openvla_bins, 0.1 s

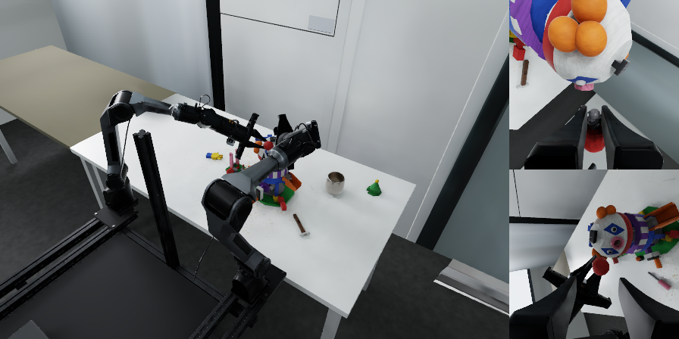R 81 -85 1069, -17 -7 98, 16 98 10, 46. L 35 -87 1181, 88 36 30, 39 -92 -3, 15. Camera 948, 1 -77 -63

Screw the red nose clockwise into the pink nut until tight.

127 129 129 127 125 141 119 128 130 129 127 127 129 0
